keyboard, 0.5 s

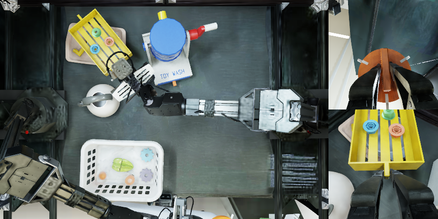R -140 778 152, -51 59 62, 77 0 64, 8. L 132 554 -301, 96 -29 2, 6 26 96, 12. Camera 870, 1 100 1, 100 -1 0

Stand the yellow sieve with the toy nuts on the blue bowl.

R> w1 z19 L> d3 f7 w6 x12
